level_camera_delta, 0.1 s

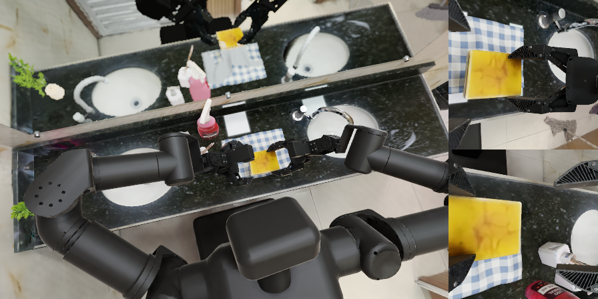R 177 905 167, -63 77 -11, -18 -1 98, 77. L 90 855 149, 63 77 14, 21 0 -98, 107. Camera 1029, 0 97 23, 100 0 0

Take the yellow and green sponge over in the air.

R500500500500500500487 L520524504500500500501
